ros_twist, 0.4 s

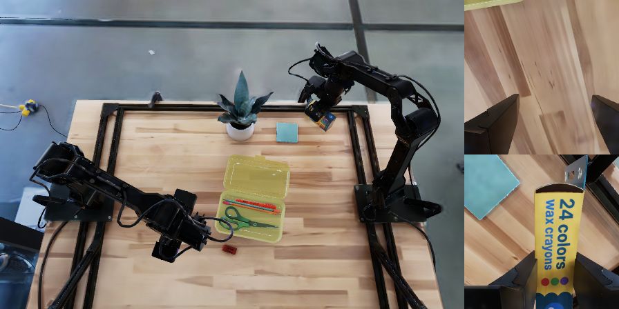R 296 -296 111, 0 0 -100, 71 -70 0, 22. L -102 165 121, 13 -5 -99, -94 31 -14, 55. Camera -301 26 1046, 42 -1 -91, 0 -100 1

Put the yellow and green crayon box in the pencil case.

right_twist: {linear: {x: -0.029, y: -0.018, z: 0.050}, angular: {x: 0.00, y: 0.00, z: 0.00}}
right_gripper: {position: 0.000}
left_twist: {linear: {x: 0.000, y: 0.000, z: 0.000}, angular: {x: 0.00, y: 0.00, z: 0.00}}
left_gripper: {position: 0.055}
